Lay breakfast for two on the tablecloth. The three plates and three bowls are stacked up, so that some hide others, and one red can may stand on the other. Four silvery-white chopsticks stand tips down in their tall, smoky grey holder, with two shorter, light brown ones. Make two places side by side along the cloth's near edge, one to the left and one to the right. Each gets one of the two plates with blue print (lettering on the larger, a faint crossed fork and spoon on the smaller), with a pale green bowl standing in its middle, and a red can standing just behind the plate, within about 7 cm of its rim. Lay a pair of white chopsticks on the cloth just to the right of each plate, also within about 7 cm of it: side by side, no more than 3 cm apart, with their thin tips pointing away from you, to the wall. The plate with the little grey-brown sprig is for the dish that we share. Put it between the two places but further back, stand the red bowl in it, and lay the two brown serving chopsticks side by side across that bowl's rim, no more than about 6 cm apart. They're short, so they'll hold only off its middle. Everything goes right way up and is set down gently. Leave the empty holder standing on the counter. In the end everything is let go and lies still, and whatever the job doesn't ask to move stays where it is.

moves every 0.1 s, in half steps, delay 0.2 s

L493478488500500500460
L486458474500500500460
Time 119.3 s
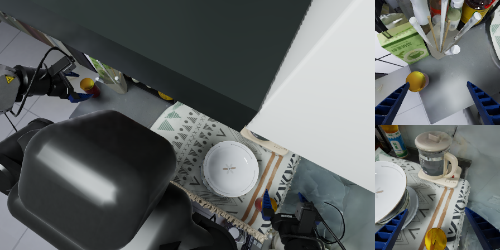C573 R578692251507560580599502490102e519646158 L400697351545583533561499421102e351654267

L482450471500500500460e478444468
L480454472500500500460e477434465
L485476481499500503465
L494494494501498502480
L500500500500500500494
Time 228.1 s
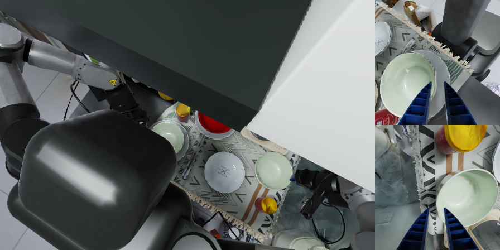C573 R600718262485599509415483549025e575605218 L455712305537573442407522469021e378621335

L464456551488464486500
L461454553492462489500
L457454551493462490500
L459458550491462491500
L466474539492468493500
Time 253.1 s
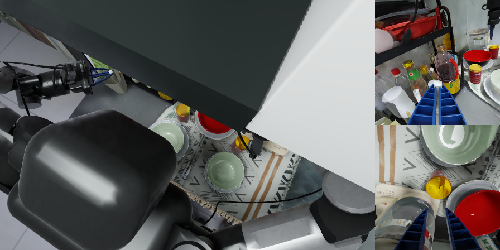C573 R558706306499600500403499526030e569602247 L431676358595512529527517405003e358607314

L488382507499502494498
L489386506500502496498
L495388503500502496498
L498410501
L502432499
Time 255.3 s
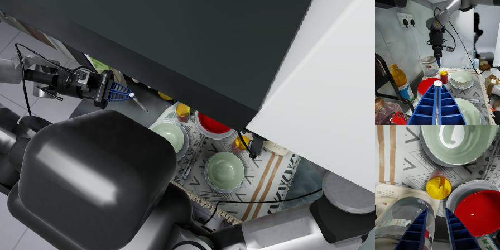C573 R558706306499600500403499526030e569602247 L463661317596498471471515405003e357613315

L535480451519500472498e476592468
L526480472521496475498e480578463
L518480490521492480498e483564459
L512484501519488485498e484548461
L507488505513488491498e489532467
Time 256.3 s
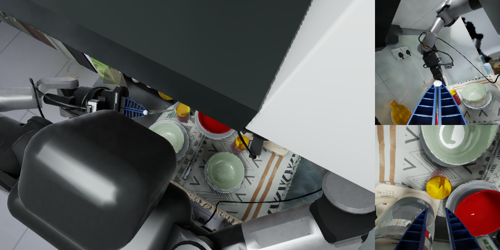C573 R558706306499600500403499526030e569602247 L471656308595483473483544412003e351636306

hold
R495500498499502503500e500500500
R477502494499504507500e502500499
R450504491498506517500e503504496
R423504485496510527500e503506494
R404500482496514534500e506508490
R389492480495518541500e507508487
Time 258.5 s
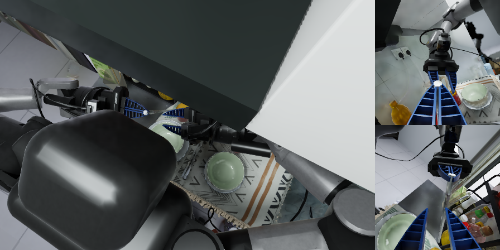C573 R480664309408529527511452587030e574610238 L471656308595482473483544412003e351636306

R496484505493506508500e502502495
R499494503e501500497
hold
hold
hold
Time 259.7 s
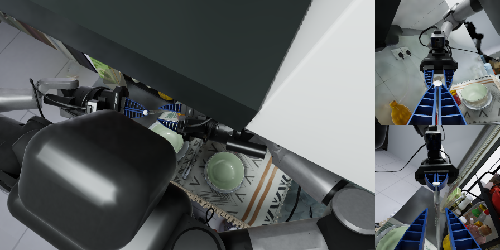C573 R477663311408526530517456588030e574612238 L471656308595482473483544412003e351636306

R489502501499500503494
R489502501499500503494
R490504503
R490502503
R493502504
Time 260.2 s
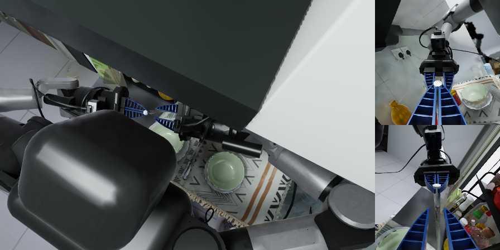C573 R475664311408525530517457588025e573613240 L471656308595482473483544412003e351636306

R493502504
R493504504
R493502504
R493502504
R493502504
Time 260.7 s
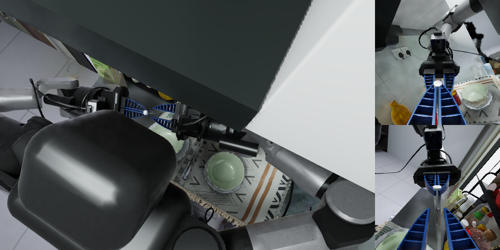C573 R473664312408525530517457589025e573614242 L471656308595482473483544412003e351636306

R495502503
R495502503
R493502504
R493502504
R495500503
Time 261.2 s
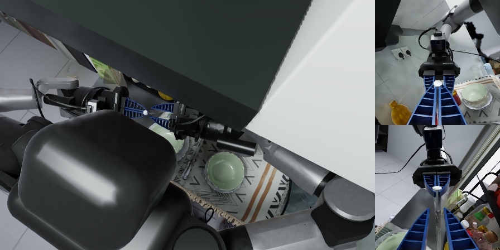C573 R472665313408525530517457588025e573614243 L471656308595482473483544412003e351636306

R496500502500500500475
R499500503500502500475
R498500501500500500488
hold
hold
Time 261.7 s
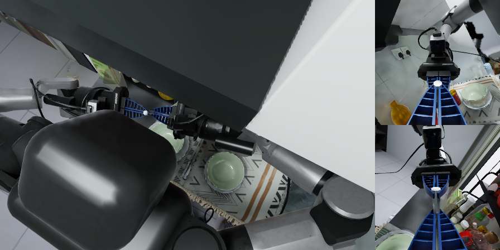C573 R471665313408525531518457588003e573615243 L471656308595483473483544412003e351636306

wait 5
L500500500500500500521
L500500500500500500521
L500500500500500500515
hold
hold
hold
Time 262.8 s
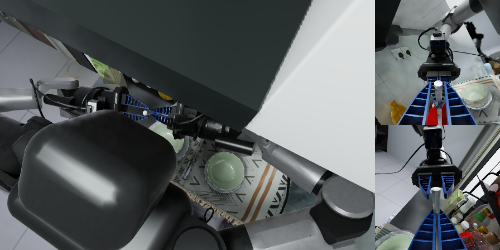C573 R471665313408525530517457589003e573615244 L471656308595482473483544412022e351636306

hold
L495500503
L488502504
L487506505
L488506504
L491504505
L491504505
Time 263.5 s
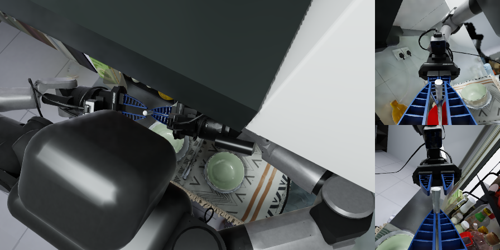C573 R471665313408525530517457589003e573615244 L469656309594482473483544412022e351635305

L491504505
L495504503
L495504503
L494504501
L495506503
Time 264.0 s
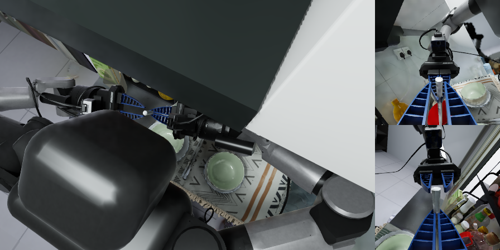C573 R471665313408525530517457589003e573615244 L468656309594482473483544412022e350634305

L495504503
L495504503
L493504504
L493504504
L495504503
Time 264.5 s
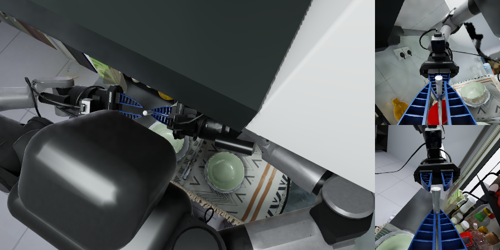C573 R471665313408525530517457589003e573615244 L466656310594482473483544412022e350633305

L494504501
L494504501
L495504503
L495504503
L496504502
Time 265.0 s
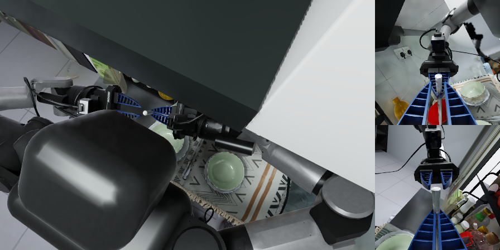C573 R471665313408525530517457588003e573615244 L465657310594482473483544412022e350632305

L498504501
L499502503
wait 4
L497514529493492508500e498496496
L483552603477466524500e490490482
L444600687460436540500e483484464
L385632733448414546500e478478451
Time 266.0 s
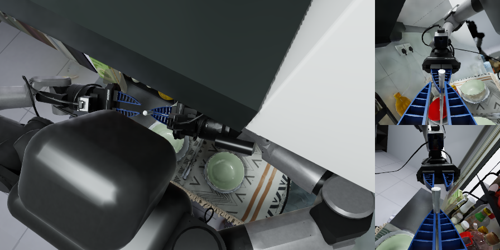C573 R471665313408525530517457588003e573615244 L464661319598488484489536407022e349630302

L331634726445408546500e479470448
L314610678453418535500e484468454
L359566606473446521500e491478471
L437526539489478508500e495490487
L486504508
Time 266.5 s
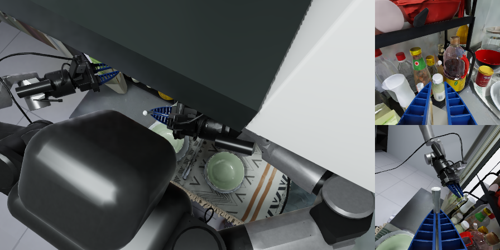C573 R471665313408525530517457588003e573615244 L428689367584527547548502412022e345625294

L499500498
hold
hold
hold
hold
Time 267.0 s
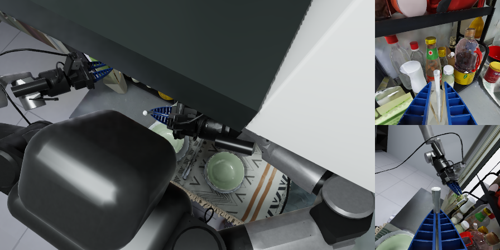C573 R471665313408525530517457588003e573614243 L427689368583528548550501413022e345624293

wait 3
R504502500502500499497e501500497
R513512495503500494497e502494492
R527524487506498485497e504486486
R541534480509494479497e505476479
R557542476511494474497e505470475
R574552469512492468497e504466466
R588556461512492464497e504462457
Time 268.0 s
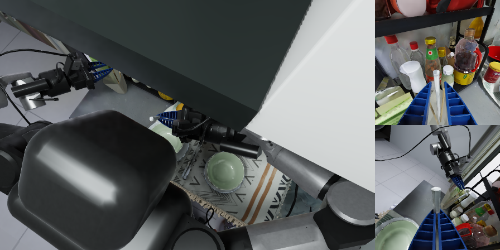C573 R479672309411536529508449586003e573610239 L427689368583528548550501413022e345624292

R602558456511492462497e503462451
R613556448510490460497e501462443
R622556441508488457497e500464436
R627554432508488457497e496468429
R629550423507490458497e492472422
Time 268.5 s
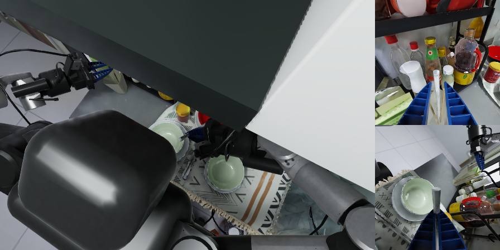C573 R506687297427563526479443579003e574602226 L427689368583528548550501413022e345624292

R627548415503490460497e490480419
R620544410502490462497e488490415
R608544405503490467497e486500415
R594546401500490470497e484512416
R579548403497488474497e482522421
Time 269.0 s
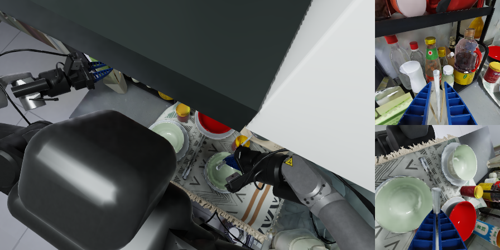C573 R538700274451584522451452573003e571598206 L427689368583528548550501413022e345624292

R562550405497488477497e481528426
R546554409496488480497e480538429
R527554424499486485497e480550434
R512554439499486489497e481556444
R500556445500486491497e481556453
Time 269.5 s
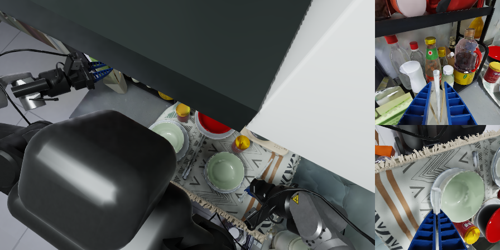C573 R554714251468594515433467566003e567606188 L427689368583528548550501413022e345624292

R489554458501484493497e482556462
R482552467499484494497e483556468
R479546477500486496497e485554476
R475540486501486497497e486548483
R476536490501486497497e489542488
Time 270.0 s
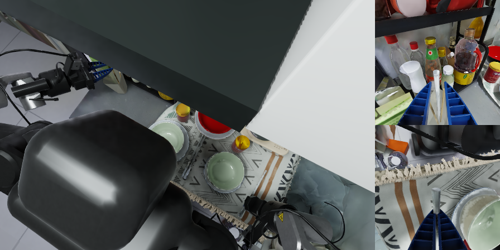C573 R553728240474596510422473557003e562619178 L427689368583528548550501413022e345624292

R480528497502490499497e491534491
R484520500502492499497e493524495
R490512499e496514497
R495504498e497506499
hold
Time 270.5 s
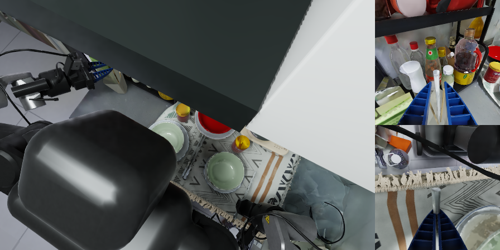C573 R549734238475596509417474549003e560627176 L427689368583528548550501413022e345624292

hold
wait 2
R506506511
R512510518
R514514522
R511512517
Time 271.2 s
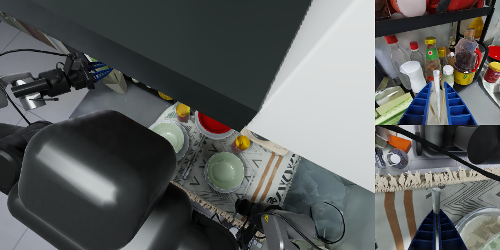C573 R550735240475596509417474549003e560629177 L427689368583528548550501413022e345624292

R512514518
R513514520
R511512517
R508508511
R507508508
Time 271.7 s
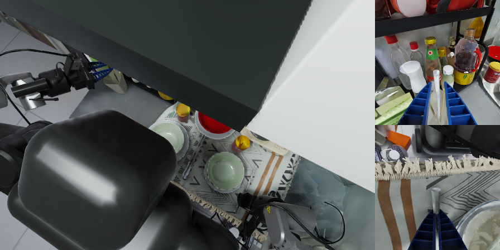C573 R552738245475596509417474549003e561635180 L427689368583528548550501413022e345624292

R505506504500500500514
R502502499500500500509
R501502497498500501506
hold
hold
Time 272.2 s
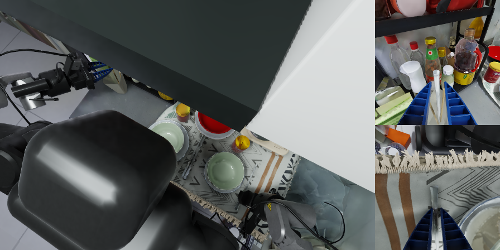C573 R553739246475596509417474549012e562637181 L427689368583528548550501413022e345624292

hold
R503482496
R506464494
R510442497
R508430498
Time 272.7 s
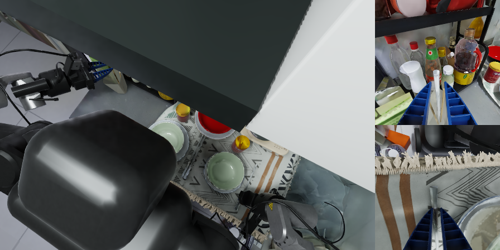C573 R554734246474596509417473549012e562632181 L427689368583528548550501413022e345624292

R506436499501500497518
R504450498501500497518
R501474497499498498510
R501492497
hold
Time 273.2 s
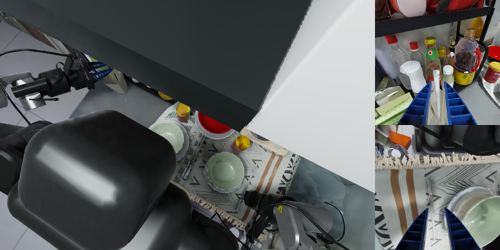C573 R555723246476597509417474549029e563622180 L427689368583528548550501413022e345625292

hold
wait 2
L509502509
L518506517
L520504521499500498500
L521504518
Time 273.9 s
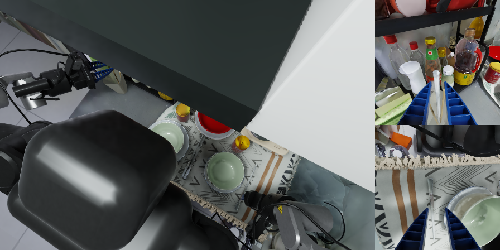C573 R554723245476597509417474549029e564621180 L428690370583528548550501413022e345626294

L522506515
L521506514
L516504512
L512504509
L506502506500500500477
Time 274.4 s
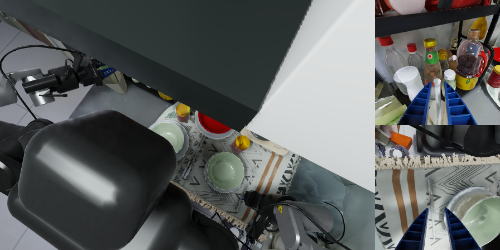C573 R554723245476597509417475549029e564621180 L433691373583527548550500413022e347629297

L502502504500500500477
L499502503500500500490
hold
hold
hold
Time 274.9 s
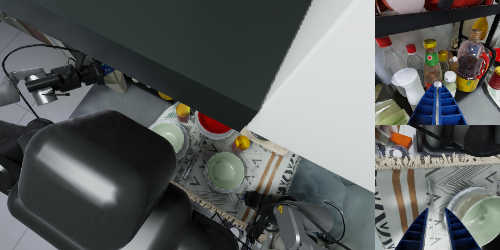C573 R554723245476597509417475549029e564621180 L434692374583527548550500413003e347630297

L496488497
L494476494502500499497
L492450486506500494497
L487432480509500491497
L482414476510500490497
L478406476512500489497
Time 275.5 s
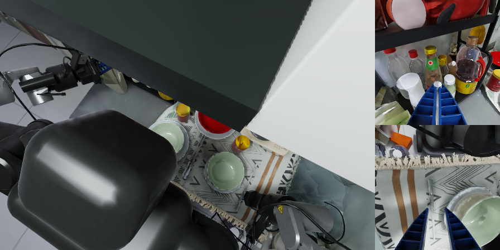C573 R554723245476597509417475549029e564621180 L433683371584523549550502413003e345625293

L480402475512502489497
L477404474513502491497
L479402473515500490497
L479402473514500488497
L477408467510500493497
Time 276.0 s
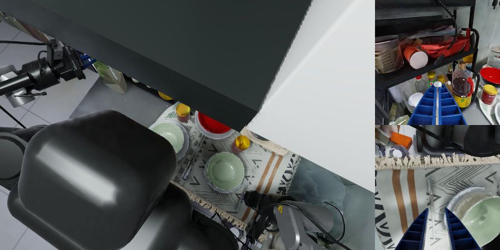C573 R554723245476597509417475549029e564621180 L427658365586508550549507413003e344615280

L475416461
L481436465
L485456472
L491478484
L497492495
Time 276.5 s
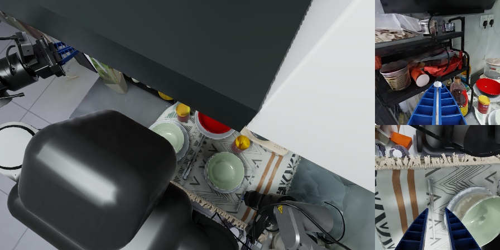C573 R554723245476597509417475549029e564621180 L422639357586503550550509414003e345607267

hold
hold
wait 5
L504502498502502499497e498508501
L509510491502504499497e496518500
L516520483501506497497e494534497
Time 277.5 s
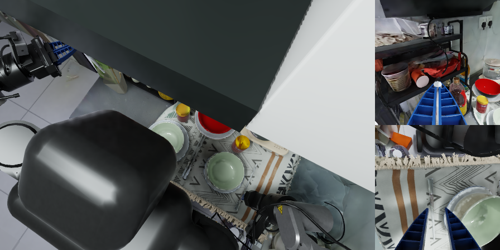C573 R554723245476597509417475549029e564621180 L422639356587503549549509413003e345608264

L526528472503510496497e491550496
L541534462506514494497e490566499
L555538454505518493497e492580502
L569540447507522492497e496590509
L582538442510526490497e502598517
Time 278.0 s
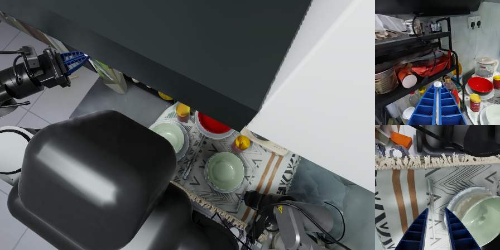C573 R554723245476597509417475549029e564621180 L430647348592500540540511409003e344620265

L596534434510530490497e509604525
L607528429513534491497e515606533
L614518420517536489497e525604541
L614510416518536488497e532598546
L611502411521536489497e537588551
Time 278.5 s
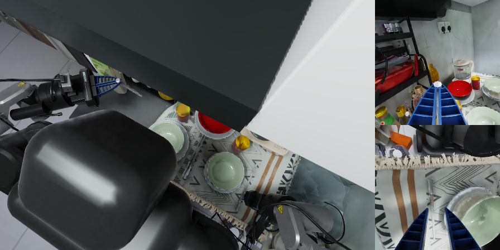C573 R554723245476597509417475549029e564621180 L457656328599489510512521403003e348646272

L601496409522534490497e540578553
L588492411522532490497e542566552
L574492419520528491497e540554549
L559492432517524493497e536542542
L542492448513518495497e529530532
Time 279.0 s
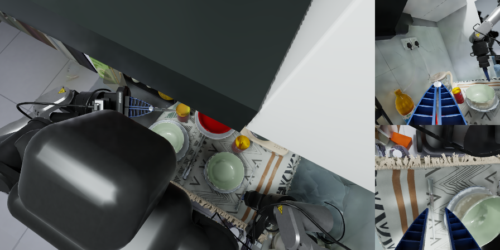C573 R554723245476597509417475549029e564621180 L480656306597484480487538409003e356663282

L524494469509510495497e518516520
L509496488e507506510
hold
hold
hold
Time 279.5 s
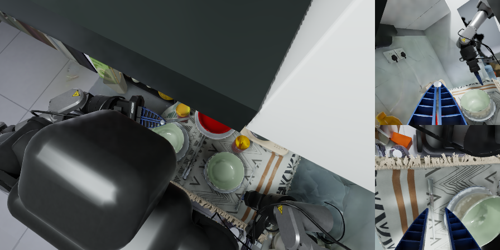C573 R554723245476597509417475549029e564621180 L484655300595482473483544412003e360667287

hold
R501496502501502502500e500498500
R501490502499506503500e501490502
R503482501497510504500e502480504
R502474504498512505500e504472507
R500466509499516510500e505464509
R497460515498518513500e508458514
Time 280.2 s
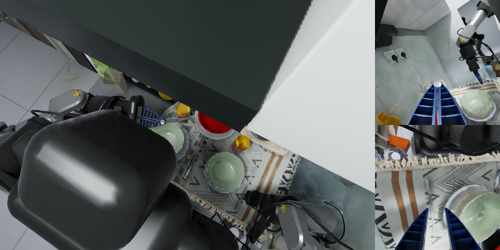C573 R554719246473596510421472554029e564617181 L484655301595482473483543412003e360667287

R494454523498520513500e509452520
R486448533497520515500e510450527
R476446540496520518500e512450535
R467444552497522520500e513452541
R454444561497520524500e514458547
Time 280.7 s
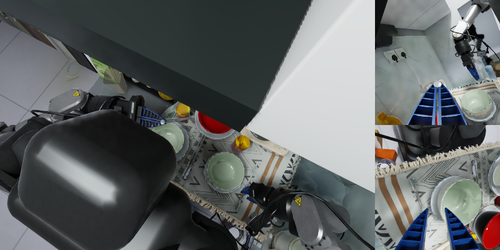C573 R549706253461591513437463568029e566607187 L484655301595482473483543412003e360667287

R441444568497520529500e516466555
R432444576498520530500e515474558
R418444579496518534500e517484561
R410442581495516537500e517492566
R404442579494516540500e517504566
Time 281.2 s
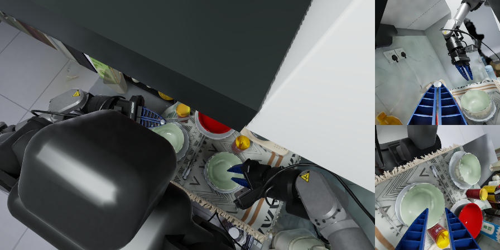C573 R532691271440577520463451579029e570599200 L484655301595482473483543412003e360667287

R404442575493516542500e516514559
R407440571492516543500e515520558
R414440567492514543500e512524552
R421440561492512541500e510528547
R434444554490512537500e508528539
